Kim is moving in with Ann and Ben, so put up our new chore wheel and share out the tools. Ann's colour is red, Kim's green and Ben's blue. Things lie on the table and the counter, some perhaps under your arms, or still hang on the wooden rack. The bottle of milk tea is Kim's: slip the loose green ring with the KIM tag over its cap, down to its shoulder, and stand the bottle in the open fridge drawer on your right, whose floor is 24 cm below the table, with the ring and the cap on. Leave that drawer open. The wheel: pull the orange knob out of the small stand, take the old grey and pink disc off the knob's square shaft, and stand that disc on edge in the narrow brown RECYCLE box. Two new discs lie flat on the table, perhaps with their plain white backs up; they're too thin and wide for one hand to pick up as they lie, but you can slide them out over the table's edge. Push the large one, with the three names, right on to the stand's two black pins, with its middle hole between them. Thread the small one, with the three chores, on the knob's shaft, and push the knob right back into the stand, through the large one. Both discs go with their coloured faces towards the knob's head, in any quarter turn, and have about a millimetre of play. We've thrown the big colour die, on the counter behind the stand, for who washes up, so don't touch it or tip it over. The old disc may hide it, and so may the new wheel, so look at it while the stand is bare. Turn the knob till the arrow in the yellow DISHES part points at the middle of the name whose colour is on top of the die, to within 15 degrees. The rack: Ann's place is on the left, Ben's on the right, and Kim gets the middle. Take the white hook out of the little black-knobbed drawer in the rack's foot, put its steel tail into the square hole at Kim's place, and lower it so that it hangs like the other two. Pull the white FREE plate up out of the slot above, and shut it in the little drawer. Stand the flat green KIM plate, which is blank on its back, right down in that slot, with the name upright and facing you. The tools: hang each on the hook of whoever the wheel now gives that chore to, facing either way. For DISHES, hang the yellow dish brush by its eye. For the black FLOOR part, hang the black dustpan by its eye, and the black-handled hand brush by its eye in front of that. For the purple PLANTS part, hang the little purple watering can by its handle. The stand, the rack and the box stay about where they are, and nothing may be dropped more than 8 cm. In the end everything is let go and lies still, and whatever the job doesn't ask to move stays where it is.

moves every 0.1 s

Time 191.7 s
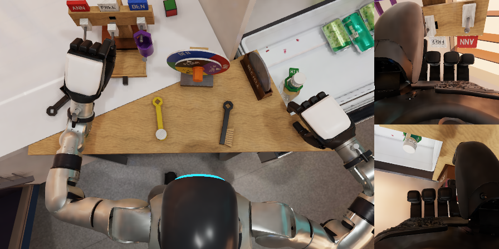C580 R569698293442580515451452572033e582675221 L452675337550521584484598484004e428678242

L500497505499500501500
L500497507
L501498507
L501499505
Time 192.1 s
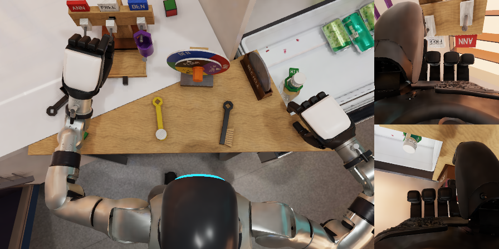C580 R569698293442580515451452572033e582675221 L451674339550523584483597484004e428678244

L503501502
L503502502
L503501504
L503501505
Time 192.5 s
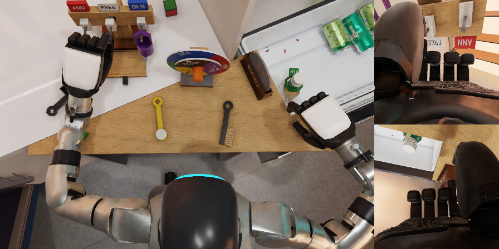C580 R569698293442580515451452572033e582675221 L451674340550522584484597484004e429678245

L504501505
L504501505
L504502506
L504502504
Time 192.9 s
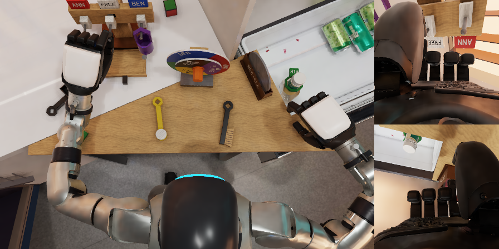C580 R569698293442580515451452572033e582675221 L451674342550522584484597484004e429678246

L504503503
L504503501
L504503501
L504503501
L504503501
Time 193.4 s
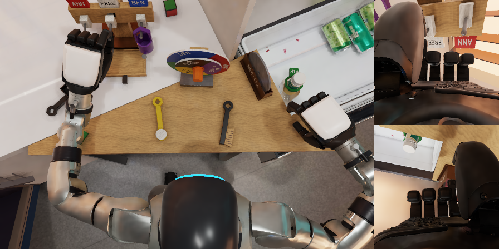C580 R569698293442580515451452572033e582675221 L451674342550522584484597484004e429678246

L503503501
L502502501
hold
hold
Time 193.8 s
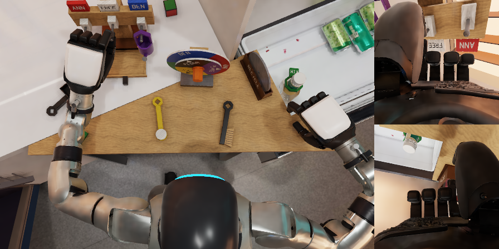C580 R569698293442580515451452572033e582675221 L452674342550523583483597484004e430678247

hold
hold
hold
hold
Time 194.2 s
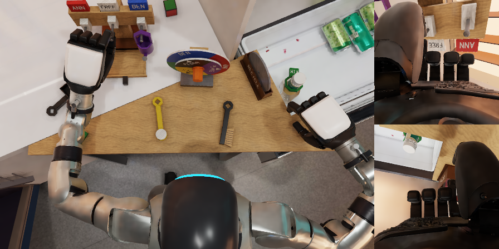C580 R569698293442580515451452572033e582675221 L452674342550523583483597484004e430678247

hold
hold
hold
hold
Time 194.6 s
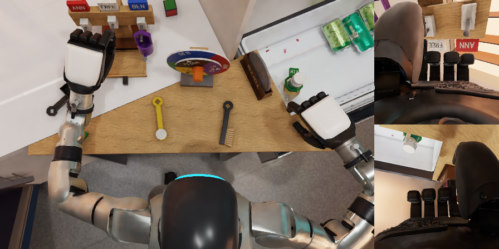C580 R569698293442580515451452572033e582675221 L452674342550523583483597484004e430678247

hold
hold
hold
hold
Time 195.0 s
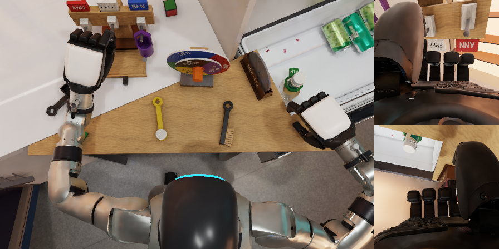C580 R569698293442580515451452572033e582675221 L452674342550523583483597484004e430678247

hold
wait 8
L500502500
L500505501
L500508501
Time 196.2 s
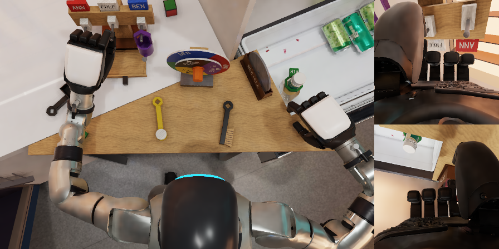C580 R569698293442580515451452572033e582675221 L452675342551521584484598485004e430679247

L500510501
L500510500
L500509500
L501508500
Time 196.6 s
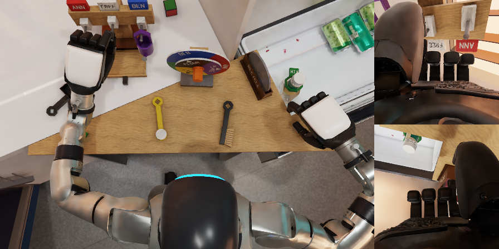C580 R569698293442580515451452572033e582675221 L452675342551520584484598486004e430679247

L501508501
L500508501
L500508500
L500506500
L500504500
